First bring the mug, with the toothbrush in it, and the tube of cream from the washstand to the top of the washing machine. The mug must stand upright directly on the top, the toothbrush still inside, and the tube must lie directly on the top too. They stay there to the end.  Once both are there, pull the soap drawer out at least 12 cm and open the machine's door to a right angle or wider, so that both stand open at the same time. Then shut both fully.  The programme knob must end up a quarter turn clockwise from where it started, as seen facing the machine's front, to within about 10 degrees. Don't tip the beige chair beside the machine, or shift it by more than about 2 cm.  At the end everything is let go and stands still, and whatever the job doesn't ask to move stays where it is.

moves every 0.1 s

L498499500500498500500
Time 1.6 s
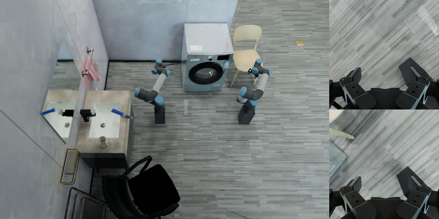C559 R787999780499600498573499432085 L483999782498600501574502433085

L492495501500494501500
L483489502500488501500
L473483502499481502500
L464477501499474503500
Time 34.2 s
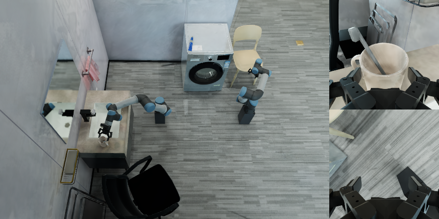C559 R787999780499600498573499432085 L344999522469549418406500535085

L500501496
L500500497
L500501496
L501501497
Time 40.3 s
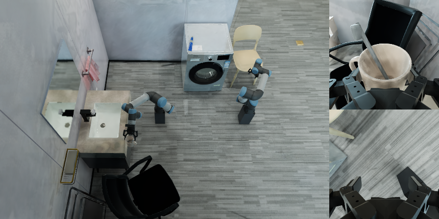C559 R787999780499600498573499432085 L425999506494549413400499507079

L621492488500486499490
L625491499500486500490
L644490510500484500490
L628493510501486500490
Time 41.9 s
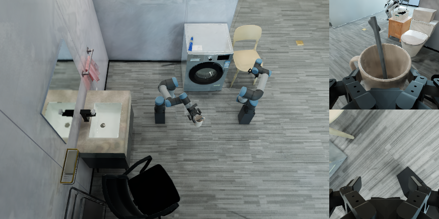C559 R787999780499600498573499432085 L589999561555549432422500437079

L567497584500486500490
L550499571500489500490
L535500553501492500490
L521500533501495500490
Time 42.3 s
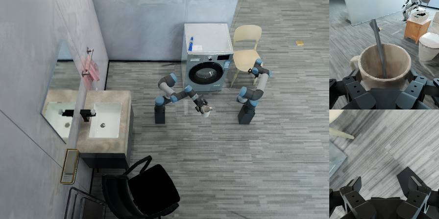C559 R787999780499600498573499432085 L607999585564549440432500427079

L510501514
L503502503
L501502500
L501502500
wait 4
L505502503500499500490
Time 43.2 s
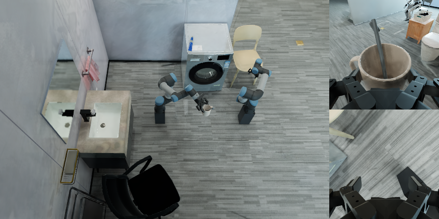C559 R787999780499600498573499432085 L608999587564549441433500426079

L516502512500496500490
L534503526500492500490
L552505543500488500490
L568506560500485500490
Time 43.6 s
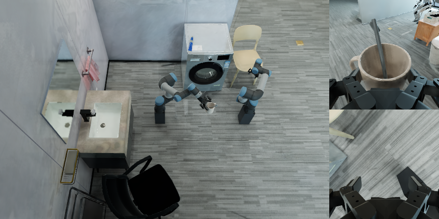C559 R787999780499600498573499432085 L622999598570549448441500419079

L579507579500481500490
L586508598500478500490
L588511618500475500490
L586512638500473500490
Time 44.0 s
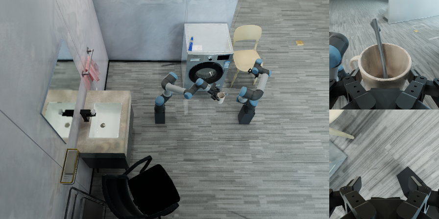C559 R787999780499600498573499432085 L653999634582549470465500406079

L554508594500482500490
L549509606500482500490
L547512630500479500490
L542511617500481500490
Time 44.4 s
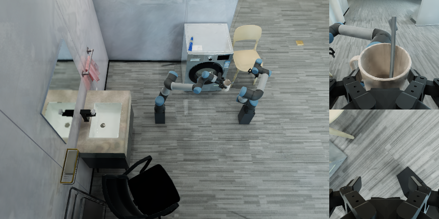C559 R787999780499600498573499432085 L673999677587549492491500400078

L531511624500480500490
L522513646500477500490
L518512631500480500490
L506513633500480500490
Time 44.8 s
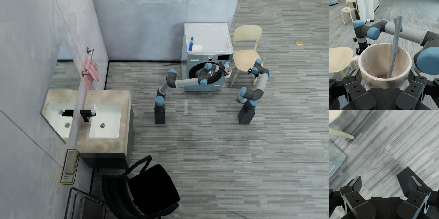C559 R787999780499600498573499432085 L682999722586549513515500401078

L494515648500479500490
L493513633500481500490
L480514628500482500490
L468515637500480500490
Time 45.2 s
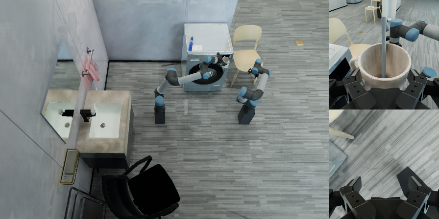C559 R787999780499600498573499432085 L678999771581549534538500408078

L470513622500482500490
L463512611500483500490
L453513612500483500490
L458512599500485500490
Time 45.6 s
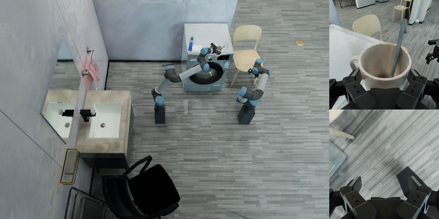C559 R787999780499600498573499432085 L664999816570549551559500419079

L457511585500487500490
L455511580500488500490
L441514596500485500490
L454511569500489500490
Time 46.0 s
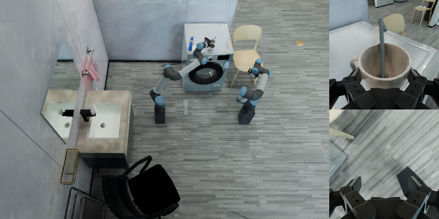C559 R787999780499600498573499432085 L648999846562549562571500429079

L471507541500493500490
L488503519500497500490
L498501505
hold
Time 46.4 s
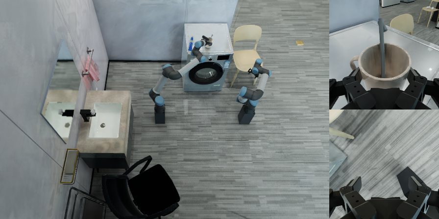C559 R787999780499600498573499432085 L643999853559549564574500432079

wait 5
L500502500
L500503500
L500503500
L499501500
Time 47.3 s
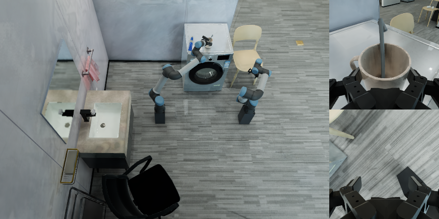C559 R787999780499600498573499432085 L643999853559549564574500432079

L499501499
L499501499
L499500499
L498499499
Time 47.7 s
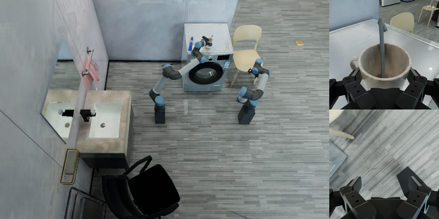C559 R787999780499600498573499432085 L643999854559549564574500433079

L498500499
L498500499
L499500499
L498499499
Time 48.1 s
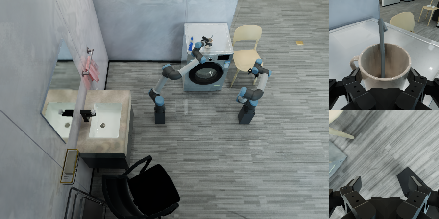C559 R787999780499600498573499432085 L643999854559549564574500433079

L498499498
L498499498
L498500498
L498499499
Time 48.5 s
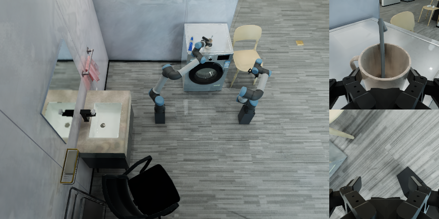C559 R787999780499600498573499432085 L643999854559549564574500433079

L498499499
L500500500
hold
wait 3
L499500500500500500514
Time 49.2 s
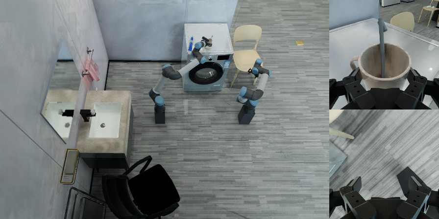C559 R787999780499600498573499432085 L643999854559549565574500433079

L499500500500500500507
L500500500500500500507
hold
hold
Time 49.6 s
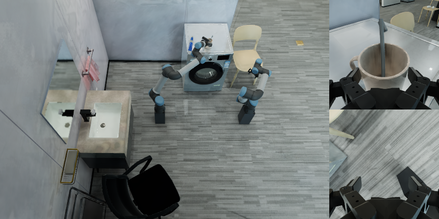C559 R787999780499600498573499432085 L643999854559549564574500433085

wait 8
L491492490
L483484480
L476471472
L476464471
